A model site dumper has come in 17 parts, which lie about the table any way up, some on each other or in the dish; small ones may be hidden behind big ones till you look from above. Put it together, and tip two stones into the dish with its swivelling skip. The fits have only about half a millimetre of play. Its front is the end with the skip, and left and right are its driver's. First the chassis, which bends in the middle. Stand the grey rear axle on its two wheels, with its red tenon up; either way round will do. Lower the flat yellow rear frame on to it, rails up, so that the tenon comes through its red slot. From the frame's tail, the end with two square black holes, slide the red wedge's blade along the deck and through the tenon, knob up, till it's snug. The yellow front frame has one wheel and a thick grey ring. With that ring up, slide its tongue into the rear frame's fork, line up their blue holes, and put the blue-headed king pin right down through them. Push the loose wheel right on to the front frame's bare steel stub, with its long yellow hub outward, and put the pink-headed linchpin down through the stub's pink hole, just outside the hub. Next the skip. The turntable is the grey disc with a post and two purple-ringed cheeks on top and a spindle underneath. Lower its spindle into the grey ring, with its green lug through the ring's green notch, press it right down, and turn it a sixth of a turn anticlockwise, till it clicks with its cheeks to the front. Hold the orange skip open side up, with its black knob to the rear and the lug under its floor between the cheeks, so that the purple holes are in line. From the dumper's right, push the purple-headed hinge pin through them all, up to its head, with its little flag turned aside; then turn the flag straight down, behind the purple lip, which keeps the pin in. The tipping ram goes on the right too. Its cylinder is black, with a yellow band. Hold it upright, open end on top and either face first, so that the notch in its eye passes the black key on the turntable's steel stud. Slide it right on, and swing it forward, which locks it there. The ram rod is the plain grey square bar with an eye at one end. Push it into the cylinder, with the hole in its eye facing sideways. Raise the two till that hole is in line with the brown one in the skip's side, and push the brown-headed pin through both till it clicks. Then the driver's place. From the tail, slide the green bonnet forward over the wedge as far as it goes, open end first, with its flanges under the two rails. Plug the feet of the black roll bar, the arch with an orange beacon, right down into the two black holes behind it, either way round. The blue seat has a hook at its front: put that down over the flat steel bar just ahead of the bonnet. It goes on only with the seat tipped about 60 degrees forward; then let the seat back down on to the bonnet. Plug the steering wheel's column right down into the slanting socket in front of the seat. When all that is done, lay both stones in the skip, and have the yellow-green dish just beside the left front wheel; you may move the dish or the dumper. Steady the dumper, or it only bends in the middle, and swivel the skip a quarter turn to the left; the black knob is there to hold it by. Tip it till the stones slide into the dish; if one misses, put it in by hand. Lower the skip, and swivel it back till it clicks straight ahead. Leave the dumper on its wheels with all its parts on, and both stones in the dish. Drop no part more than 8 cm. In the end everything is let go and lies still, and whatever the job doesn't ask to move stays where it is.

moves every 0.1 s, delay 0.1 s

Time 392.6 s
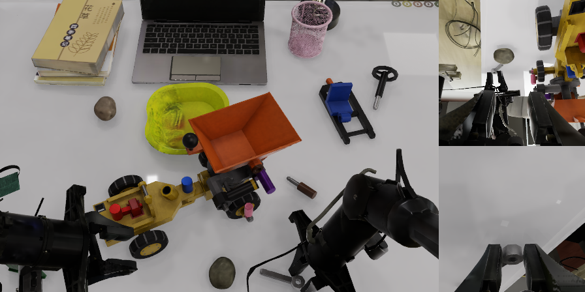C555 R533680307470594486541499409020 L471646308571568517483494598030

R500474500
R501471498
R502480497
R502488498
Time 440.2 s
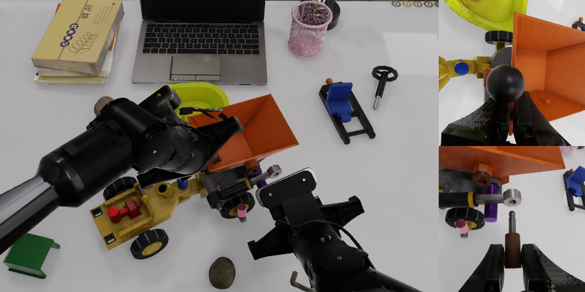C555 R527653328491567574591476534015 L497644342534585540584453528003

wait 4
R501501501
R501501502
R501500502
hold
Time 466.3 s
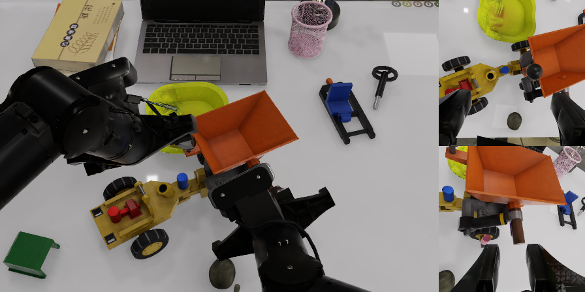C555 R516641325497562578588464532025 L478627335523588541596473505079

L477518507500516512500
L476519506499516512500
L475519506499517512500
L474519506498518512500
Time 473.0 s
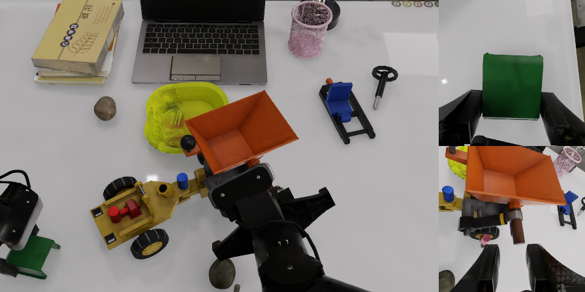C555 R516641325497562578588464532025 L419677319524597494474500403053

hold
L500491500
L500482500
L500475499
L499470498
L498475498
L498483498
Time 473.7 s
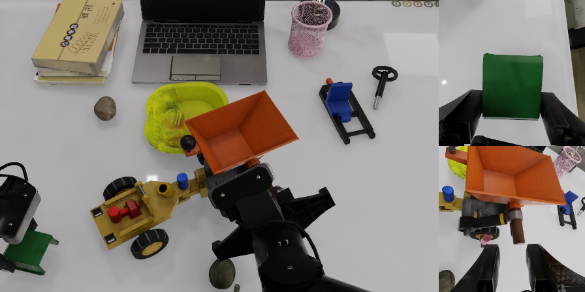C555 R516641325497562578588464532025 L419672319524597493474500403053

L498489498
L498491498
L498491498
L498491499
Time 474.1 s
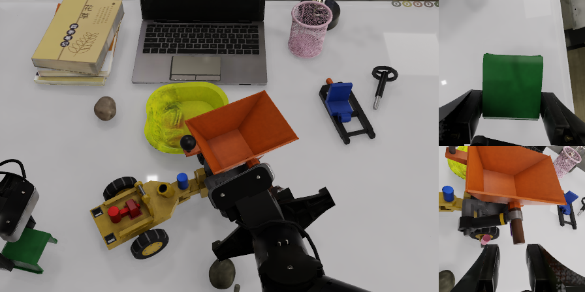C555 R516641325497562578588464532025 L419670319524597493474500403053

L498493499
L499495500
L499498500
hold
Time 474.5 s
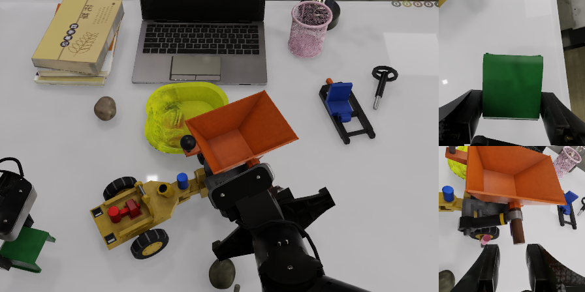C555 R516641325497562578588464532025 L419668319524597494474500403053

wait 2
R497501498498499500500 L502498501500498501490
R495503496497498500500 L505496502500495501490
R487506490492495502540 L511491504500489502490
R480508486489493503540 L516487505501485503490
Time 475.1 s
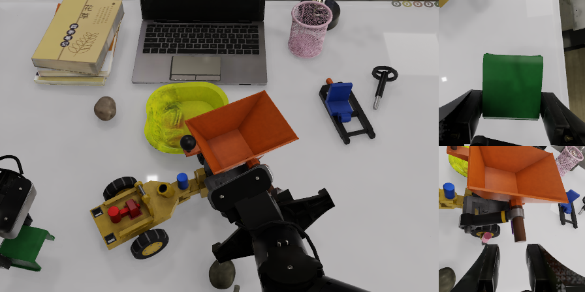C555 R516642324497564577587464534032 L420668319523597495478500402053

R472508482487490505540 L521484506501482503490
R467508479486488507531 L522482506501480502490
R462510478486487509518 L522481506501479501490
R458513476486486511506 L522482506502479501490
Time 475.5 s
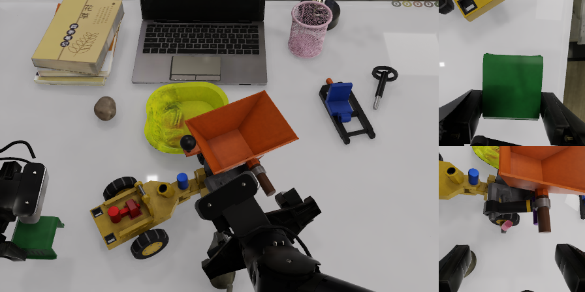C555 R510645318490574566585472545086 L426662321520598499498500400053

R465510482490489510500 L516487505502485501490
R464511483491489512500 L515488505502487500490
R460513483491489514500 L515488505502487500490
R459515482491489515500 L515487505503487500490
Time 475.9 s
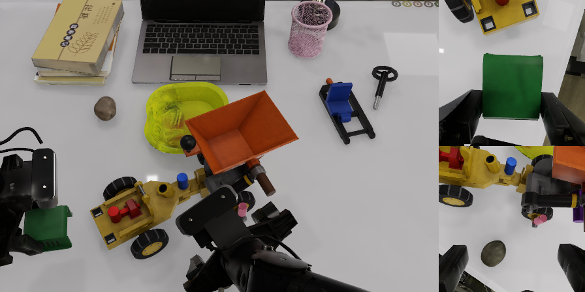C555 R501651313478581555581483557089 L431658321519598503516500401053

R457516480490490516500 L516490504503485499490
R455516478490490518500 L517493504503485499490
R456513480491491519500 L517495505503486499490
R454511481492493522500 L517501505503486499490
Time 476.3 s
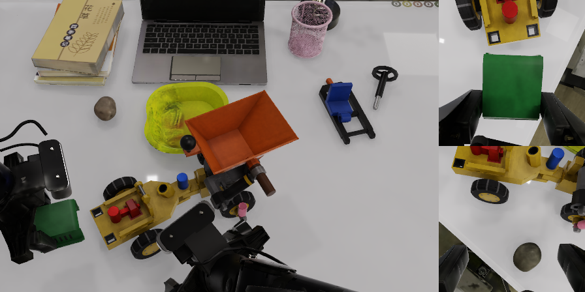C555 R491658307465583543575497566089 L436655320518598506531500405053

R451509483493495524500 L517507504503485498490
R458503487494497522500 L514508505503488498490
R458500492496500525500 L511508505503491499490
R458499496497502527500 L509507506504493499490
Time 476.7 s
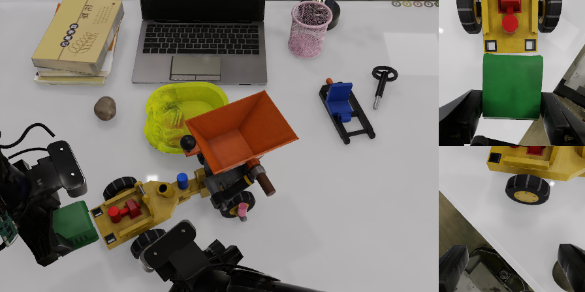C555 R482665302452581534570513570089 L441656319518598507544498410053

R460496501499504528500 L507505506504495499490
R470491506503506523500 L504503507504497499490
R475488514506510522500 L502501508504499500490
R482487523508514521500 L502501508504500500490
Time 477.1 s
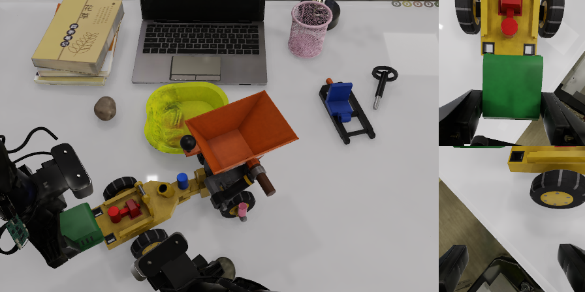C555 R473671300439573531568527568089 L442657319518598508549498413053

R486487528510516520500 L502501508504500500490
R492484531512516518500 L502501508504500500490
R497482533514516516500 L502501507504500500490
R501479533514517514500 L501501504
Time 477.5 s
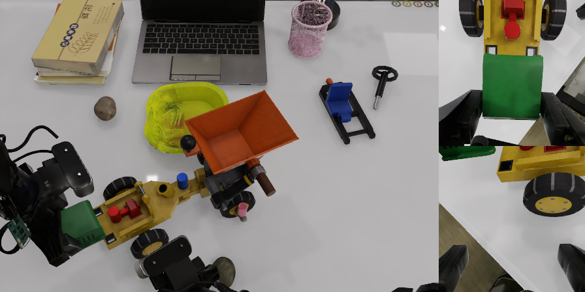C555 R471674304436565541572531562089 L442657320518598510549500413053

R503478532514516512500 L500501502
R503477528512514510500
R504477526512512509500
R504478523511511508500
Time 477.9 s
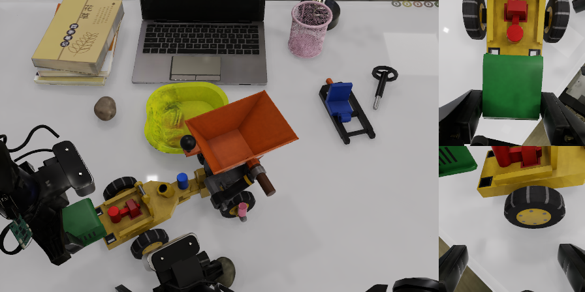C555 R472675309439560552577529557089 L443657321518598511549501413053

R505478523511511508500
R506478522511511508500
R505478520510510508500
R505478520510509507500
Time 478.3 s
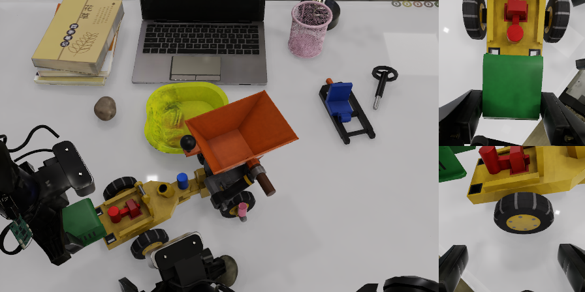C555 R474675312441557557579527554089 L443658321518598511549501413054

R506479520510510506500
R505479518509509506500
R504478517508508507500
R503478516508507507500
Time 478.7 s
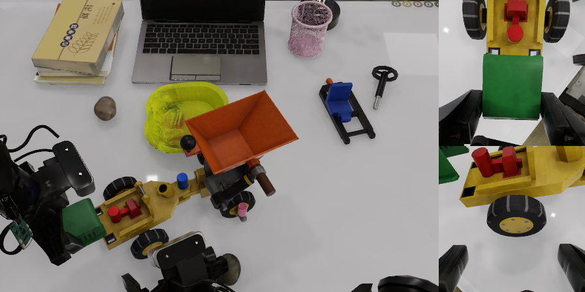C555 R475675313443556560581525553089 L443658321518598511549501413054

R502478515508507508500
R502478514508506508500
R502478514507506507500
R502479513507506507500
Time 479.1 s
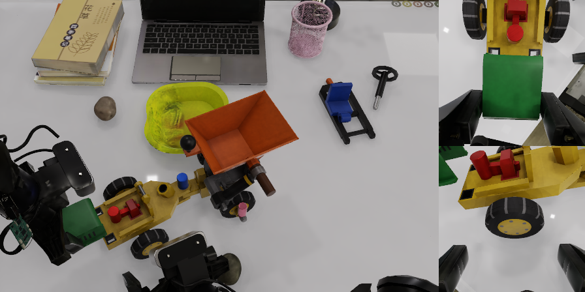C555 R475675314443555561581526552089 L443658321518598511549501413054

R500481510506504506500
R499484508505503504500
R499489504503501503500
R499494502
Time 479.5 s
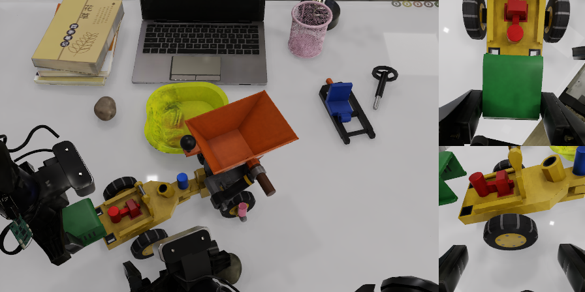C555 R476671316444550566583527550089 L443658321518598511549501413054

R499497501
hold
hold
hold
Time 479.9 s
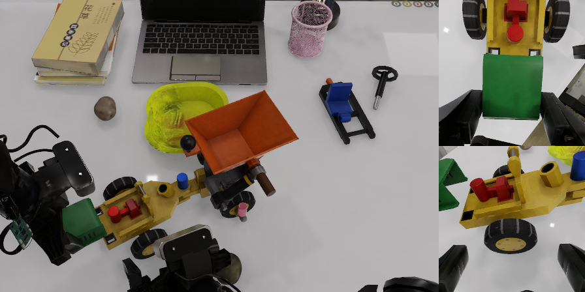C555 R475670317444549567583528549089 L443658321518598511549501413054

R497502502
R495504505
R493505508501500500500
R493507510
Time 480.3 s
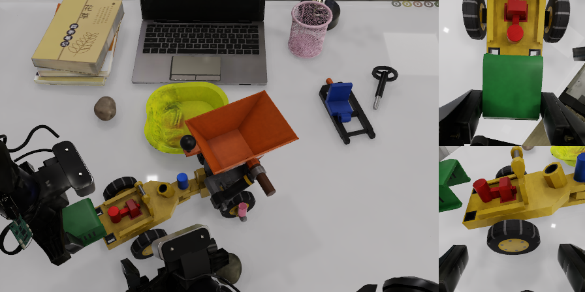C555 R474670317443548567582528550089 L443658321518598511549501413054

R494508510
R495507509
R495507509
R495506509
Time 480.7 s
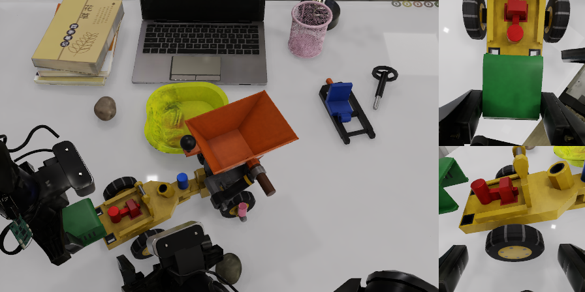C555 R472672319443548567582527551089 L443658321518598511549501413054

R496506509
R497504507
R498504505
R499503504
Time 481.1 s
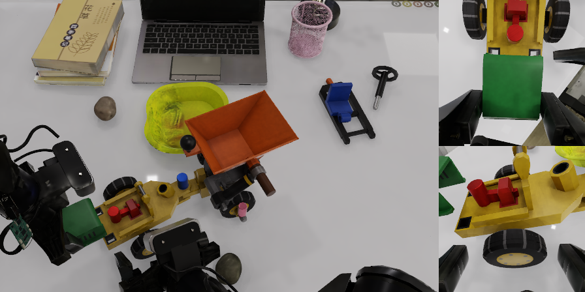C555 R471673321443548567582527551089 L443658321518598511549501413054

R499503504
R500503503500500500494
R500502503500500500494
R500502503500500500488
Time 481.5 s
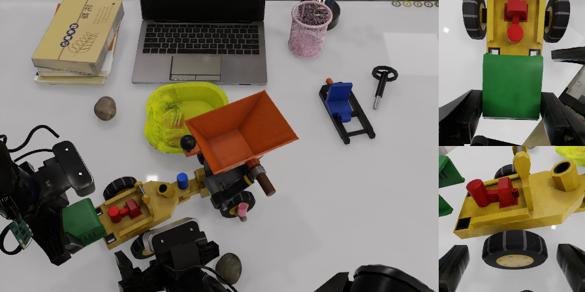C555 R471673321443548567582527551086 L443658321518598511549501413054

R500501502501500500488
R500500501501500500488
R500499500500500500488
R500499500500500500488
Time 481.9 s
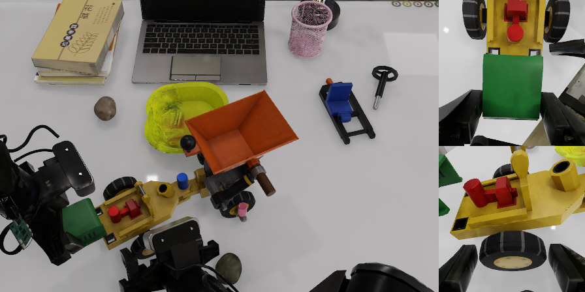C555 R471674322443547567582527551068 L443658321518598511549501413054

R500500500500500500488
R500500500500500500488
R500500500500500500494
R500499500500500500494
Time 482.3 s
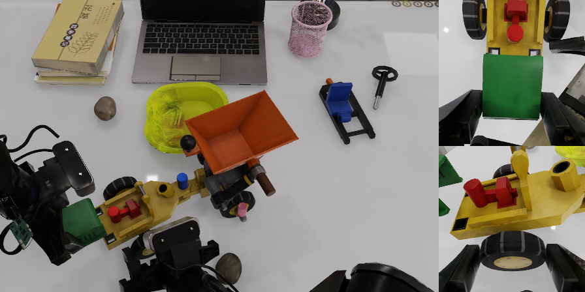C555 R471674322443547567582527551064 L443658321518598511549501413054

R500500500500500500494
R500500500500500500504
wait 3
R500500500500501500500
R500500500500503500500
R500500500500504500500
R500500500500505500500
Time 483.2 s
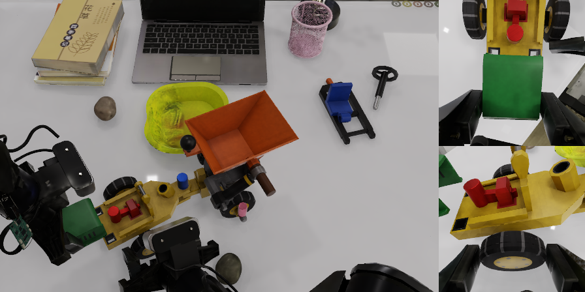C555 R471674322444548567582527550064 L443658321518598511549501413054

R501500500500505500500
R501500501500505501500
R501500500500505501500
R501500500500504501500
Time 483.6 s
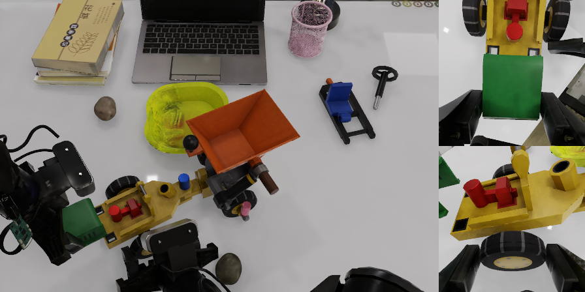C555 R471674322447548570584527547064 L443658321518598511549501413054

R500500500500503500500
hold
hold
hold
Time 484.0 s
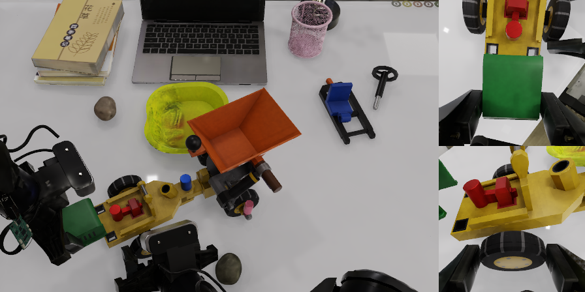C555 R471674322448548571586527544064 L443658321518598512549501413054

hold
hold
hold
hold
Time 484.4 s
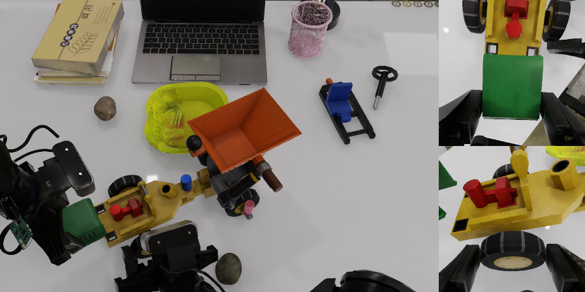C555 R471674322449548571586527544064 L443658321518598512549501413054

hold
L501502501500502499490
L502503503500503498490
L504506504500505498490
L506509505500504498490
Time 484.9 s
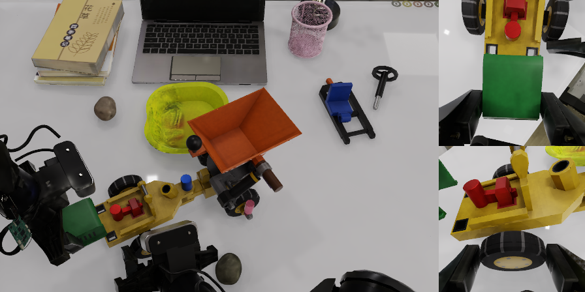C555 R471674322449548572586527544064 L443658321519598512546502411054

L506510505500503498490
L506510504
L507510503
L507509503
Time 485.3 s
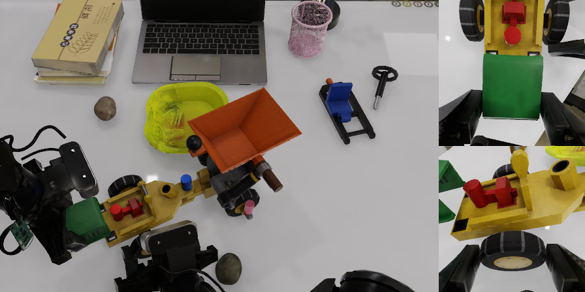C555 R471674322449548572586527544064 L444660323520597513543503410054

L506509502
L507508502498500498490
L506506501
L505505500
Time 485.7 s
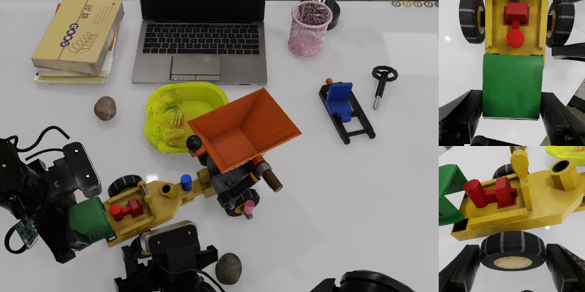C555 R471674322449548572586527544064 L444661323520597512543503410054

L504503500
L504503500
L504503500
L504503500
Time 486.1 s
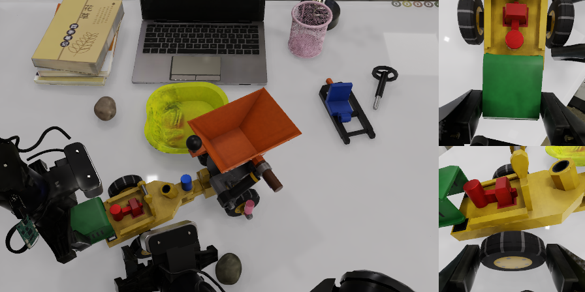C555 R471674322449548572586527544064 L445661323521597512542502409054

L503502500
L502501500
hold
hold
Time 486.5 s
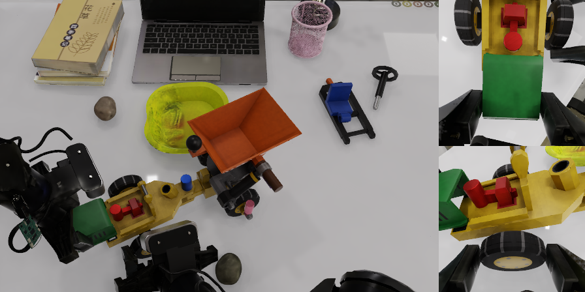C555 R471674322449548572586527544064 L445662323522597511543501410054

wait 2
L501500501500501501490
L501501501
L502501502499501502490
L501501502
L502501502
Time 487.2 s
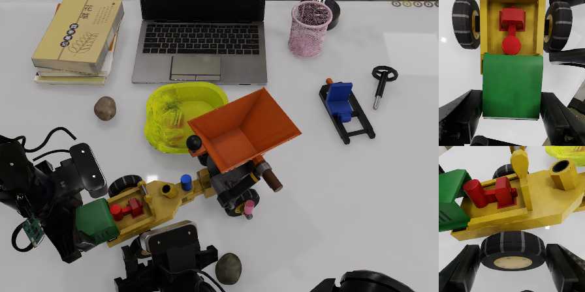C555 R471674322449548572586527544064 L447662324522597511542501409054

L502501501
L504501501
L505502502500500500490
L503502501
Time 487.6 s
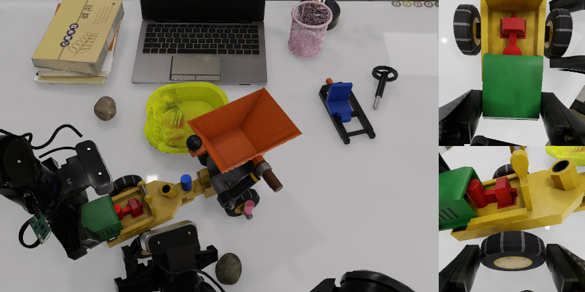C555 R471674322449548572586527544064 L448662325521597511541501409054

L502502501
L504502502501500499490
L503502501
L502502501
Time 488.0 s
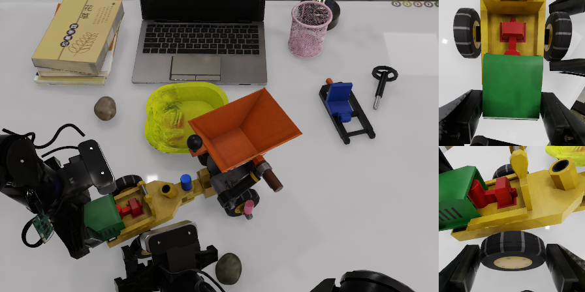C555 R471674322449548572586527544064 L449662325522597511541501409054

L501502501
L501502500
L501502500
L501502500
hold
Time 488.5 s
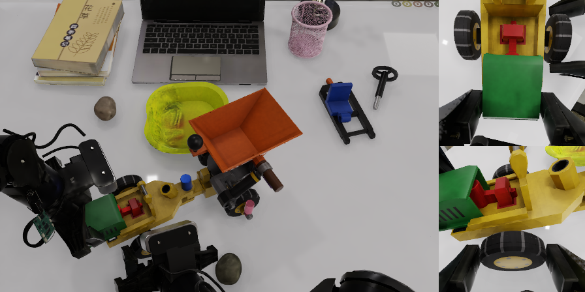C555 R471674322449548572586527544064 L449663325522597512541501409054

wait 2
L502502501500500499490
L504502502
L507502503500499497490
L509502504501499496490
L510503505501500496490
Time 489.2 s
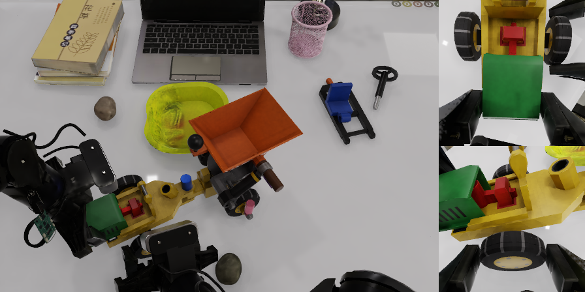C555 R471674322449548572586527543064 L450663326523597512542501409054

L511503505501500496490
L512503506501499496490
L512503506501499496490
L511503505501499497490
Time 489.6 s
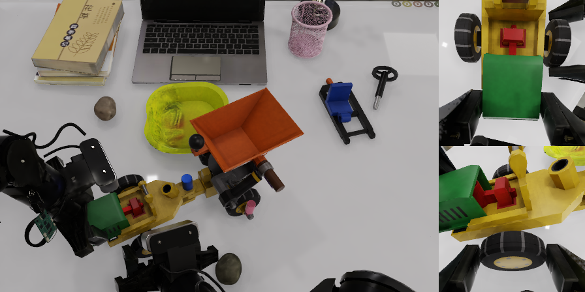C555 R471674322449548572586528543064 L451663326525596512542501409054

L510503505501500497490
L509503505
L509503505
L509503504
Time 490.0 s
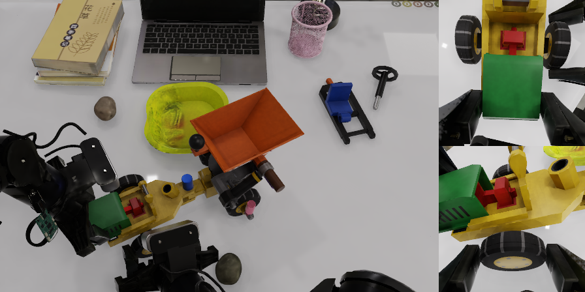C555 R471674322449548572586528542064 L451663326525596513543501409054

L509503504
L508503504
L508503504
L508503504
L508503504
L508503504
L508503504
L508503504
L508503504
L507503503
L505502503
L503502502500500499490
L500502500
L500502500
L499502499499499499490
L500501500
L501501500499500500490
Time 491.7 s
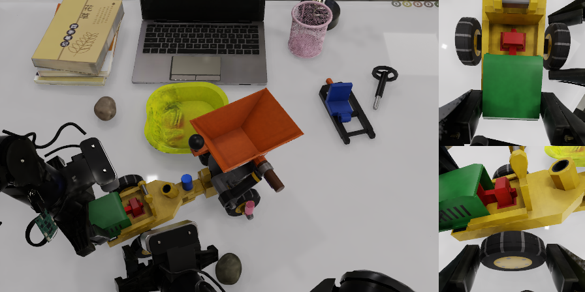C555 R471674322449548572586527543064 L451663326526596513543501409054

L502501501499501500490
L502501502499502500490
L503502502500502499490
L503502502500502498490
L504502502500501498490
L505502502500499497490
